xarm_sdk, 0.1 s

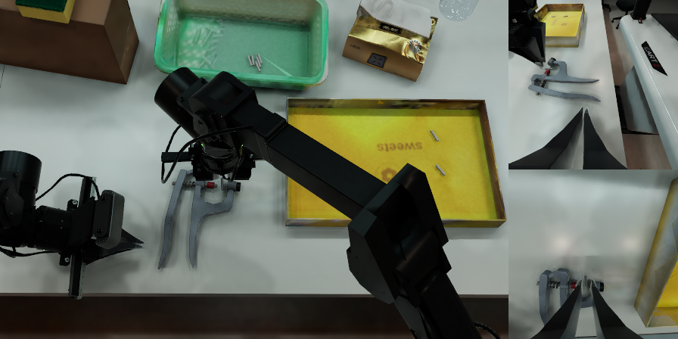R 343 35 30, 9 -1 -100, 1 -100 1, 13. L 229 161 40, -1 -83 -56, -100 2 -1, 0. Camera 3 3 850, 39 -2 -92, 0 -100 2
right.set_servo_cartesian([343.3, 35.1, 30.0, 179.6, -5.2, 0.9])
right.set_gripper_position(129)
left.set_servo_cartesian([228.6, 160.5, 40.4, -178.9, -55.7, -91.8])
left.set_gripper_position(0)

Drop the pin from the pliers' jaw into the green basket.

right.set_servo_cartesian([344.4, 36.9, 12.6, 180.2, -5.3, -0.1])
right.set_gripper_position(118)
left.set_servo_cartesian([228.8, 160.5, 40.5, -178.9, -55.7, -91.9])
